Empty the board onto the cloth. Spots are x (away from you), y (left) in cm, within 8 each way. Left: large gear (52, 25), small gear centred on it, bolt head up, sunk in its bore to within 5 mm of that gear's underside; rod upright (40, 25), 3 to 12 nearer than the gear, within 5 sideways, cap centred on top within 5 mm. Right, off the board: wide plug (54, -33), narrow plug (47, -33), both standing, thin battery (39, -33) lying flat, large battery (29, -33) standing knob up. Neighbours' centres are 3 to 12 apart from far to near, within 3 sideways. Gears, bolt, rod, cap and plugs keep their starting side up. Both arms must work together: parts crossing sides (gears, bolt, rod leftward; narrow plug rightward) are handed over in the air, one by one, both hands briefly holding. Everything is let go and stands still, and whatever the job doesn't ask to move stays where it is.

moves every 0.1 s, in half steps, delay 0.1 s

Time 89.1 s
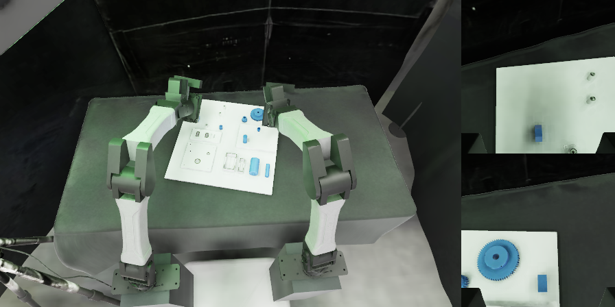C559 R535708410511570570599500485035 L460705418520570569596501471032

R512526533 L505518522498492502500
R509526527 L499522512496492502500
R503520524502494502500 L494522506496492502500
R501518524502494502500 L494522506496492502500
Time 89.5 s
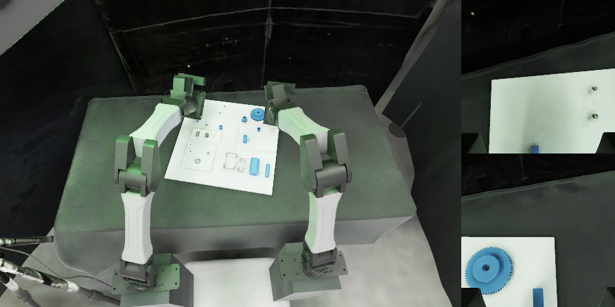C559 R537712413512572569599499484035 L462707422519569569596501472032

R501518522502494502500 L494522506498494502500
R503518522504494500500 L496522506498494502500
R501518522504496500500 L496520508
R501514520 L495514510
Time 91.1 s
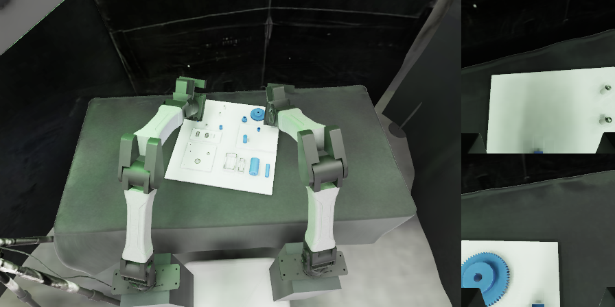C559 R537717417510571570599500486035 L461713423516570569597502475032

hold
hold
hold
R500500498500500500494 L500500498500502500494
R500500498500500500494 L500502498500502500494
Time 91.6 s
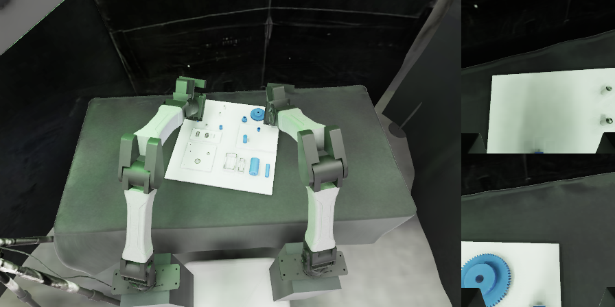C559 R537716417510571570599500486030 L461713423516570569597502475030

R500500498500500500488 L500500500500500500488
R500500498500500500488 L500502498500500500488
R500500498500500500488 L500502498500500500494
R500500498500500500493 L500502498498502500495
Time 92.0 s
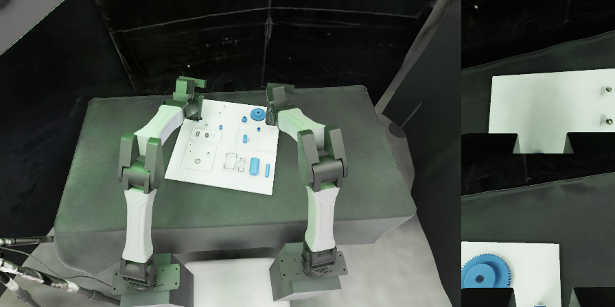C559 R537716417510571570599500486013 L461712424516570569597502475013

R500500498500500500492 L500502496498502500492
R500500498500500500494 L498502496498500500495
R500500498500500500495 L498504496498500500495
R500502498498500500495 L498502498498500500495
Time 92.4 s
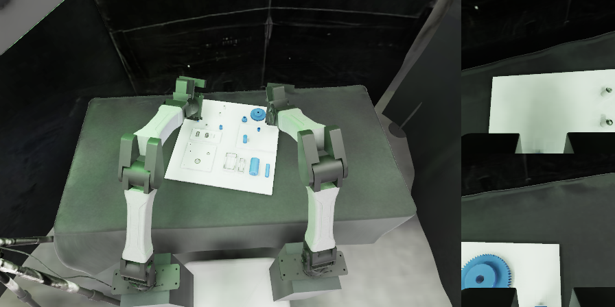C559 R537716417510571570599500486009 L461712424516570570597502475006

R500502498498500500504 L498502496498500500495
L498504496498500500504
L498504496
L498502496
L500502496
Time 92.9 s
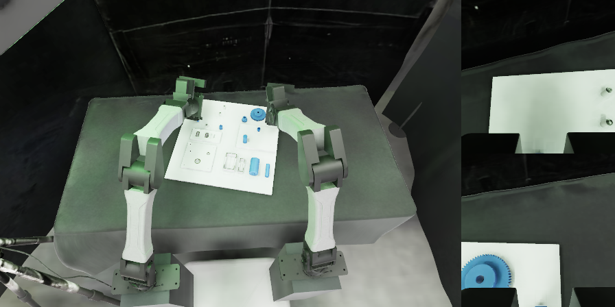C559 R537716417510571570599500486009 L461712424516570570597502475006

R500488498 L500482496
R500474498 L500460496
R502460498 L503444490498508500500
R502448500 L505430488502516500500
R518442501502496500500 L515430477504530500500
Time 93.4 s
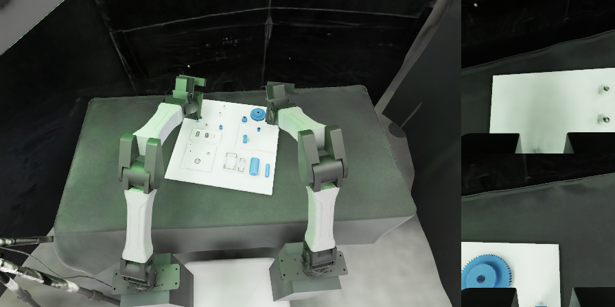C559 R537715417510572569599499487009 L461710423517572567596501473006

R534438504502492500500 L524428465504542500500
R560440507504488500500 L532420460508550498500
R577438512506486500500 L533418456508554498500
R583446513506482500500 L533426454508556498500
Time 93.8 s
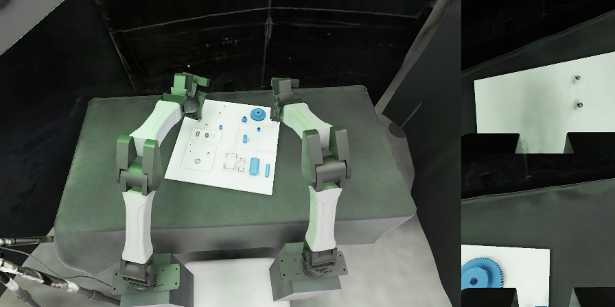C559 R544711418507573568599500490009 L466705418531572562589501455006

R579452514506478498500 L533436450506556500500
R569470514508476498500 L533444448504558500500
R561484515508474498500 L531442446504558500500
R553504515506474500500 L535442446506558498500
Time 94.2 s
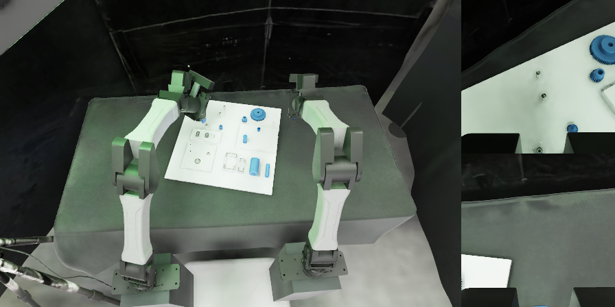C559 R559710420502573568600500497009 L470702412546573550574500433006

R549520517508476500500 L541438448508560496500
R533530516506480500500 L543440448510560497500
R517540513504484498500 L543444448512560497500
R502542506502490500500 L541454446512558497500
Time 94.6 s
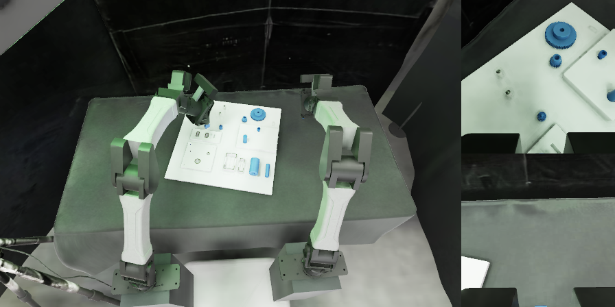C559 R566712422496571570600500505009 L475700405558573536554498416006

R498538502500494500500 L545460442510560497500
R496534502 L543458442510558497500
R496528502 L541458450510554495500
R498524500 L530466462508544494500
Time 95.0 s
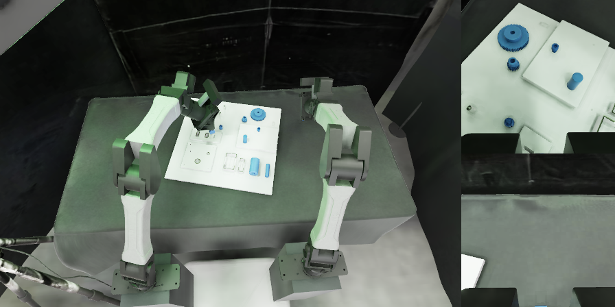C559 R566715422495571571600500507009 L481698397566573520530499405006

R498522498 L526474465506536496500
R498522498 L522484471504532496500
R498522496 L520494473502528498500
R498522496 L519496475502526498500
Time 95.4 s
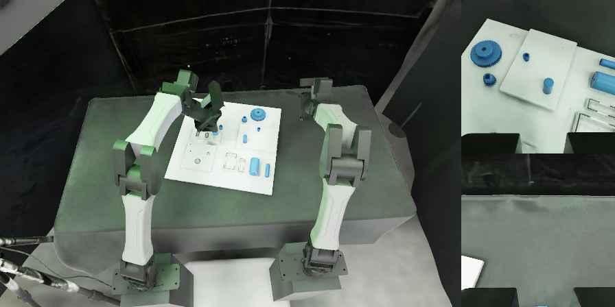C559 R566715422495570571600500507009 L484695393569571511515501401006

R498522496 L517500479502522498500
R498520496 L517498481502522498500
R498520496 L517496483502522498500
R498518496 L517494487502518496500
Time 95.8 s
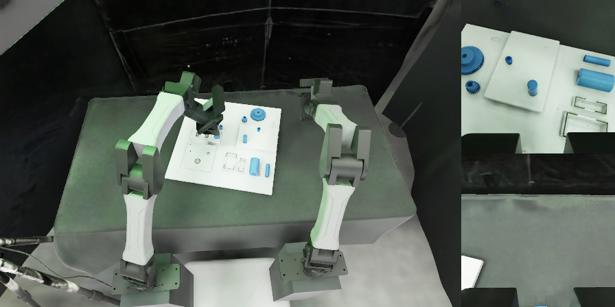C559 R566716422495570571600500507009 L486696390569572504506500400006

R500512498 L513494491502512496500
L510494493502508496500
L508494498502506498500
L508494498
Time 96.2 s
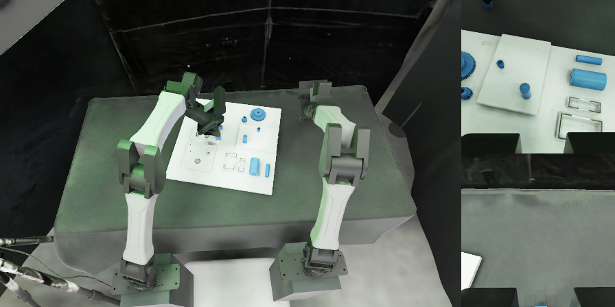C559 R566718422495571570600500508009 L486696389570572501502500400006

L508494500
L508494500
L508494502
L504496500
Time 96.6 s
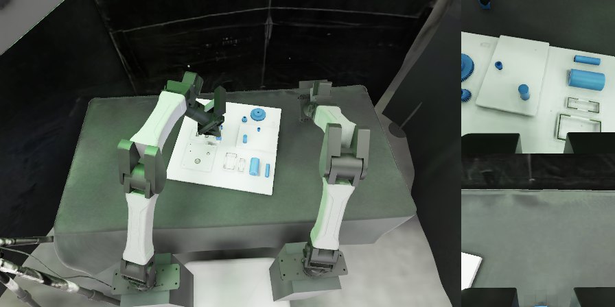C559 R566718422495571570600500508009 L487696388570571501500501400006

hold
hold
hold
R500500498500500500518
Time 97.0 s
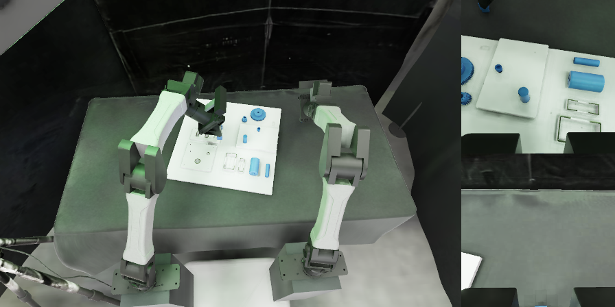C559 R566718422495571570600500508009 L487695389570571501500501400006

R500500498500500500518
R500500500500500500514
R500496502
R500496502
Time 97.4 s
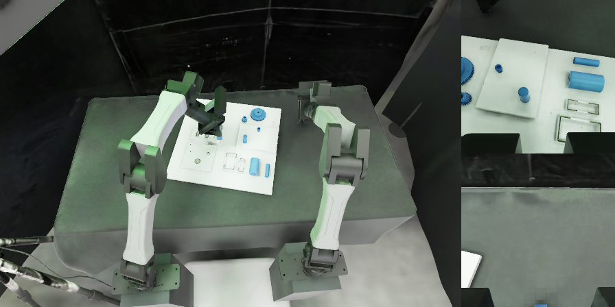C559 R566718422494571570600500508028 L487695389570571501500501400006

R500496502
R500496502
R501486488
R501476474
R496462462504494500500
R492440458508490500500
R478414469518478501500
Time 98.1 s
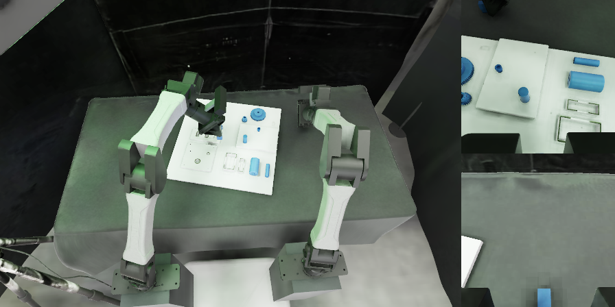C559 R565720416493573568600501510028 L487695389570571501500501400006

R467408478522468501500
R457412482526458503500
R449416483526452503500
R439426479526448505500
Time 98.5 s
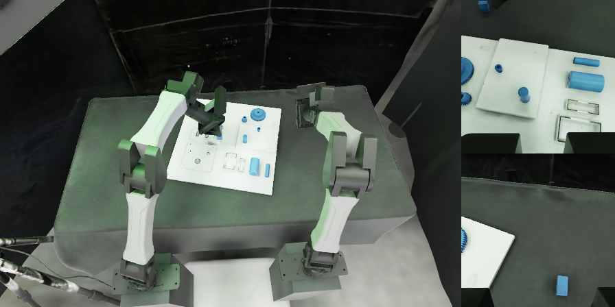C559 R559710412479567571596502527028 L487695389570571501500501400006

R433432478526446507500
R425444474526446509500
R421454472526446509500
R420462469525446511500
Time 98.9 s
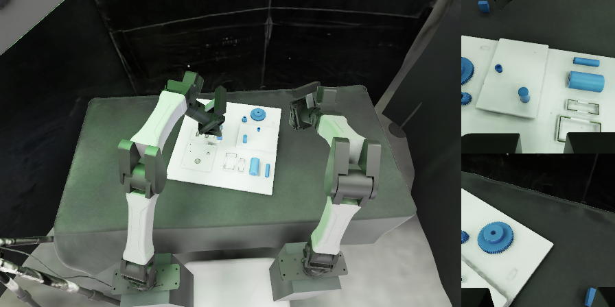C559 R551706408459559569587503550028 L487695389570571501500501400006

R416462469527446512500
R415458471527446514500
R418456469527446516500
R417452471527446518500
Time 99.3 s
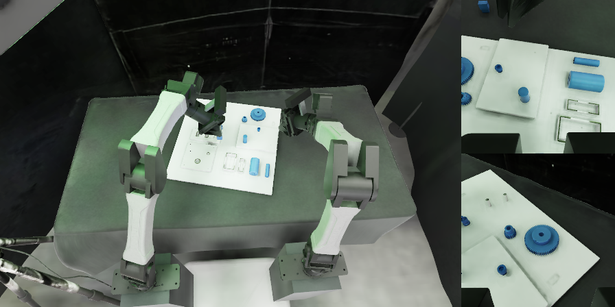C559 R539706403438551560571505570028 L487695388570571500500501400006

R420456467527446518500
R418460465523444519500
R418466461521444519500
R418474461517446521500
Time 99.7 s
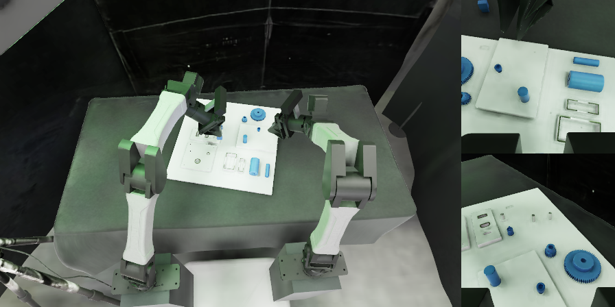C559 R528702398420539546551502586028 L487695388570571500500501400006

R420482459513446521500
R420486459509446521500
R422482462507446522500
R424478462507446522500
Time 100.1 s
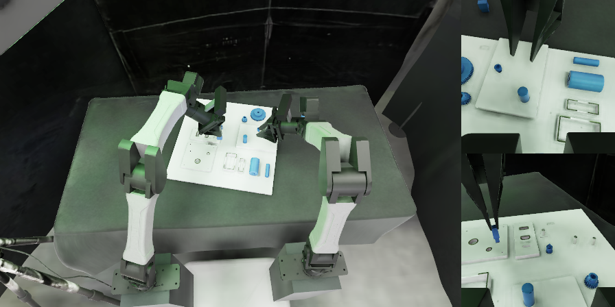C559 R516702393408529525526501596028 L487695388570571500500501400006

R426480460505450522500
R448484465501464516500
R454488469497474512500
R457488478497482510500
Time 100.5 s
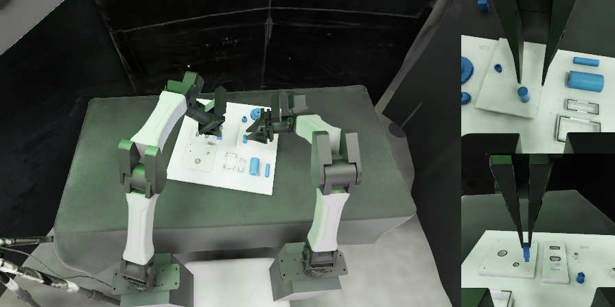C559 R507701388402521506506500600028 L487695388570571500500501400006

R459488486500486508500
R461488490500490506500
R466488496502492506500
R474490501
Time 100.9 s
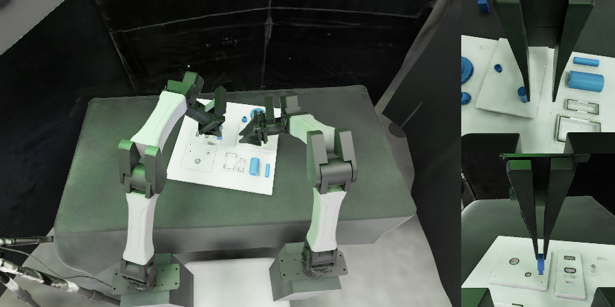C559 R501700386402518500500500600028 L487695388570571500500501400006

R478494501
R478500499
R478502497
R480504497
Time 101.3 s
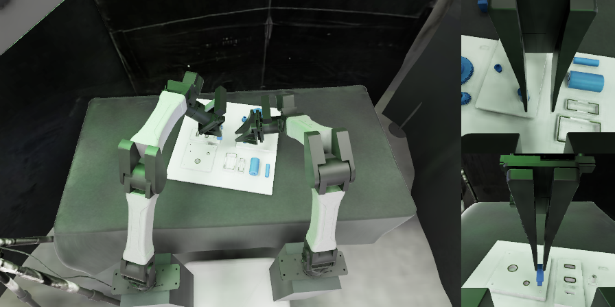C559 R498700387401516499499498600028 L487695388570571500500501400006

R486502499
R492504500
R496504500494502498500
R498506498494502498500
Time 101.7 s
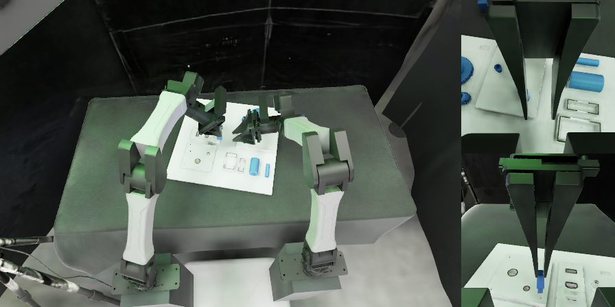C559 R496699387401516499498498600028 L487695388570571500500501400006

R498506496494502498500
R498506496494502498500
R498506498
R498504500
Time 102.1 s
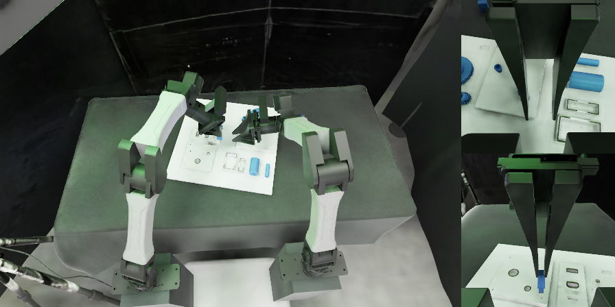C559 R496700386401516498498500600028 L487695388570571500500501400006

hold
hold
hold
hold
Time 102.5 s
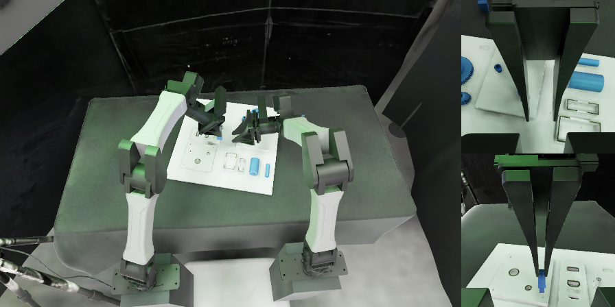C559 R496700386401517499499501600028 L487695388570571500500501400006

R484502501
R472504502
R464506502
R470504502
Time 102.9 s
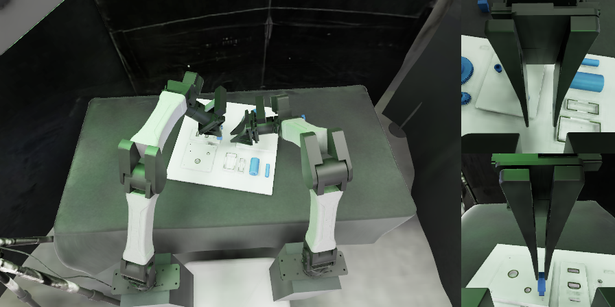C559 R492701386401517498498501600028 L487695388570571500500501400006

R478502507
R484500507
R484500507
R482500503
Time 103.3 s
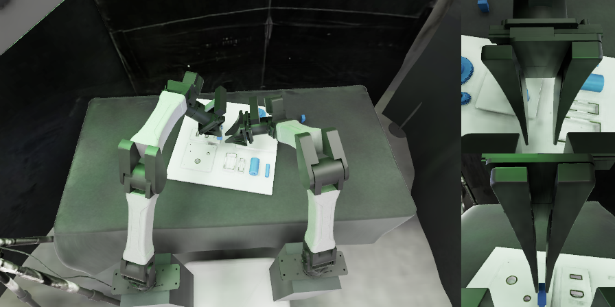C559 R489701387401517499499501600028 L487695388570571500500501400006

R482500503
R486500503
R488500503
R492500502
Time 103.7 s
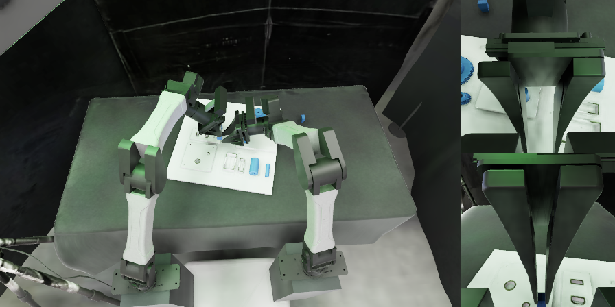C559 R486701387401517499499501600028 L487695388570571500500501400006

R496500502
hold
hold
hold
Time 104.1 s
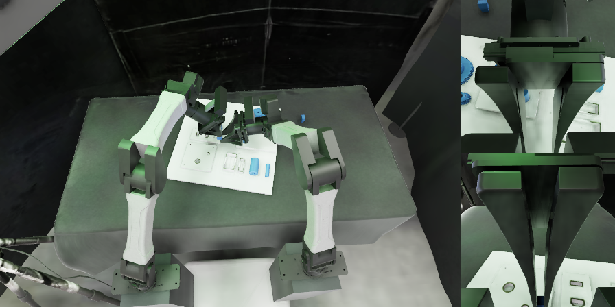C559 R486701387401517499499500600028 L487695388570571500500501400006

R500502500500500500494
R500502500500500500494
R500502500500500500488
R500500498500500500489
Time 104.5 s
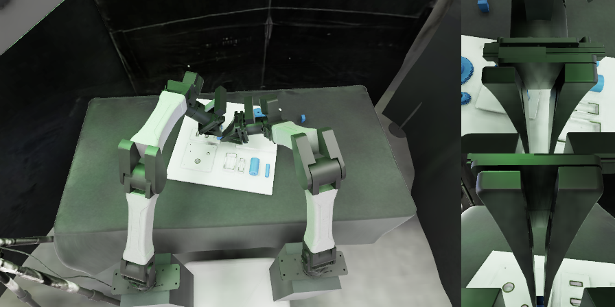C559 R486701387401517499499500600017 L487695388570571500500501400006

R500500500500500500490
R500500500500500500495
R500500500500500500495
R500500500500500500495
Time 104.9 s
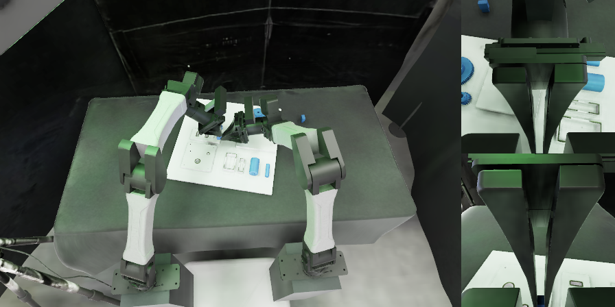C559 R486701387401517499499500600007 L487695389570571501500501400006

R500500500500500500495
R500500500500500500495
R500500500500500500504
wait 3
L500500500500500500517
L500500500500500500517
L500500500500500500513
hold
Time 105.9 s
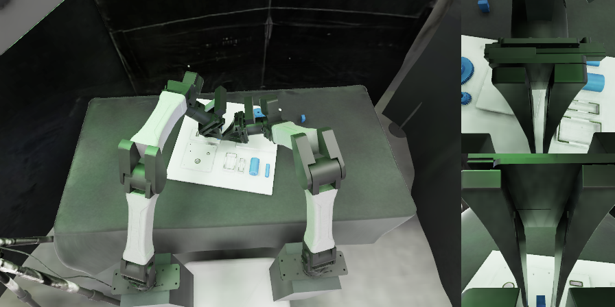C559 R486701387401517499499500600007 L487695389570571501500501400023

hold
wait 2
R524500501500504500500 L490494501
R548500505500508500500 L480486503
R574498510500520500500 L472480500500498498500
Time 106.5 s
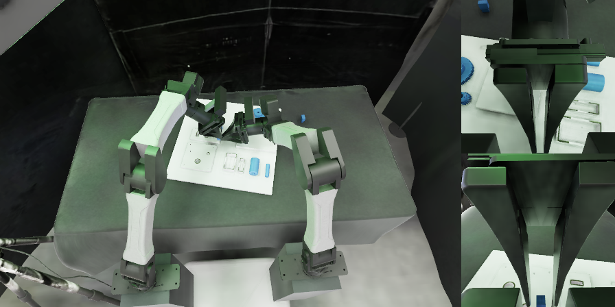C559 R487703386402517500500502600007 L487695388570571500499501400022

R593486519504532500500 L466474500
R569472518508526500500 L472476500
R563454528514530501500 L468476492502498492505
R566448536518536501500 L469476486503496488505
